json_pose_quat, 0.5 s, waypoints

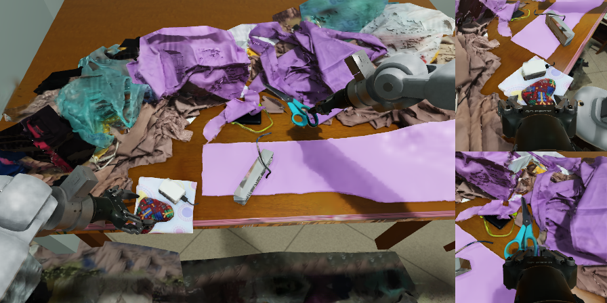R 678 -180 68, 53 21 -82, 36 -93 0, 13. L 490 326 36, 24 -52 -82, -90 -43 1, 86. Camera 158 198 709, 55 -13 -82, -23 -97 0
{"right": {"position": [0.678, -0.180, 0.068], "rotation": [0.058, -0.937, -0.176, -0.295], "gripper": 0.013}, "left": {"position": [0.490, 0.326, 0.036], "rotation": [0.163, 0.807, -0.509, 0.253], "gripper": 0.086}}

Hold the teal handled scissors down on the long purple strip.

{"right": {"position": [0.569, -0.261, 0.066], "rotation": [0.061, -0.936, -0.186, -0.294], "gripper": 0.000}, "left": {"position": [0.483, 0.254, 0.110], "rotation": [0.178, 0.794, -0.519, 0.261], "gripper": 0.080}}
